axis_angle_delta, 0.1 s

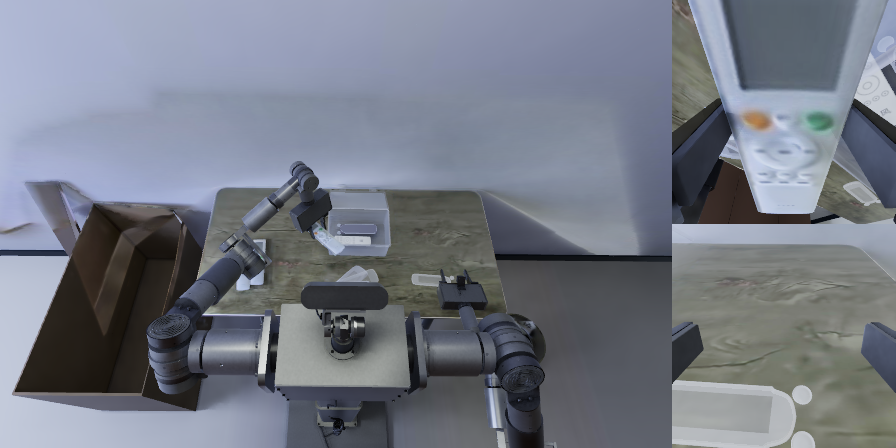R 373 -428 84, 93 -2 -36, -1 -100 1, 80. L 511 81 151, -20 -18 -96, 71 -70 -1, 50. Camera -195 18 1370, 52 0 -86, 0 -100 1

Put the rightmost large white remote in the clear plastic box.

right position: 0.1 0.0 0.3; rotation: 0.54 -0.83 -0.13 0.1
left position: 0.8 -4.1 -0.2; rotation: 0.04 -0.04 1.00 11.1; gripper: 0.9
